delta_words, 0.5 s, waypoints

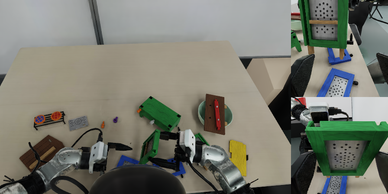R 37 519 233, -98 1 18, 18 4 98, 72. L -37 562 202, 99 14 2, 1 0 -100, 81. Camera 671, 2 78 63, 100 -2 0

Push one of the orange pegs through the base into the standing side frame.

R right 67 up 42 away 99 tipnear 5 cw 21 tipright 14 close 41 L left 41 up 14 away 105 ccw 21 tipright 4 open 1
